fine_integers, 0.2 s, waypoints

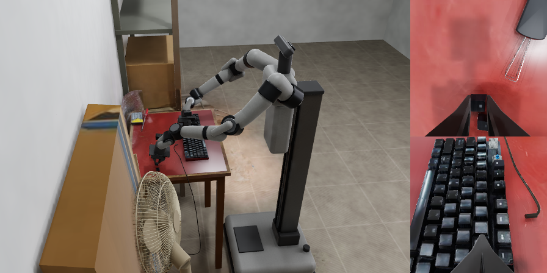R 418 -214 46, -2 78 -63, 100 4 2, 0. L 591 -8 29, 21 -25 -95, -98 -3 -21, 16. Camera 509 1584 1260, -8 -82 -56, -99 10 0
41802,-21358,4567,-16456,-17315,-8030,0,59050,-770,2884,21776,-21717,5132,1626

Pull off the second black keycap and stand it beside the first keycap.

41100,-21660,3290,-16790,-17236,-7663,0,59058,-524,1775,21885,-21674,5287,0
